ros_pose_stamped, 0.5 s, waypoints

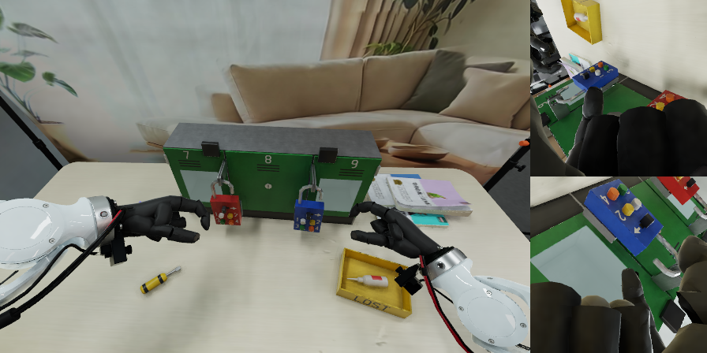R 453 -207 166, 18 98 -10, -98 19 11, 45, tips -15 -125 196, -12 -178 195, -20 -127 109, -5 -129 101, 11 -124 92. L 394 117 233, -28 -93 -25, 78 -6 -62, 45, tips -33 107 192, -32 161 188, -34 122 110, -15 126 105, -3 128 97. Camera 161 -12 613, 71 1 -70, 0 -100 -1
right_pose: {position: {x: 0.4532, y: -0.2068, z: 0.1665}, orientation: {x: -0.443, y: 0.593, z: 0.457, w: 0.493}}
right_gripper: {position: 0.0452}
right_thumb: {thumb_x: -0.0152, thumb_y: -0.1251, thumb_z: 0.1965}
right_index: {index_x: -0.0120, index_y: -0.1783, index_z: 0.1945}
right_middle: {middle_x: -0.0198, middle_y: -0.1269, middle_z: 0.1092}
right_ring: {ring_x: -0.0049, ring_y: -0.1289, ring_z: 0.1010}
right_little: {little_x: 0.0110, little_y: -0.1243, little_z: 0.0923}
left_pose: {position: {x: 0.3939, y: 0.1171, z: 0.2330}, orientation: {x: 0.435, y: 0.661, z: -0.586, w: 0.176}}
left_gripper: {position: 0.0454}
left_thumb: {thumb_x: -0.0331, thumb_y: 0.1073, thumb_z: 0.1923}
left_index: {index_x: -0.0317, index_y: 0.1614, index_z: 0.1885}
left_middle: {middle_x: -0.0335, middle_y: 0.1223, middle_z: 0.1099}
left_ring: {ring_x: -0.0147, ring_y: 0.1260, ring_z: 0.1045}
left_little: {little_x: -0.0028, little_y: 0.1281, little_z: 0.0971}

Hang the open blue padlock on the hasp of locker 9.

right_pose: {position: {x: 0.4346, y: -0.2153, z: 0.1790}, orientation: {x: -0.448, y: 0.598, z: 0.451, w: 0.488}}
right_gripper: {position: 0.0478}
left_pose: {position: {x: 0.3939, y: 0.1170, z: 0.2331}, orientation: {x: 0.435, y: 0.661, z: -0.586, w: 0.176}}
left_gripper: {position: 0.0478}
left_thumb: {thumb_x: -0.0325, thumb_y: 0.1078, thumb_z: 0.1922}
left_index: {index_x: -0.0314, index_y: 0.1609, index_z: 0.1882}
left_ring: {ring_x: -0.0148, ring_y: 0.1260, ring_z: 0.1045}
